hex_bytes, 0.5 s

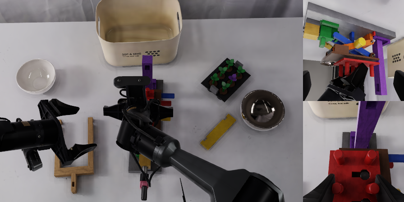R -29 826 411, 3 76 65, 100 -1 -2, 48. L -166 792 327, 69 63 36, -46 0 89, 99. Camera 968, 0 89 45, 100 0 0

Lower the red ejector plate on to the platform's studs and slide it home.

7AE7F68637ED800818907800800800800800800006
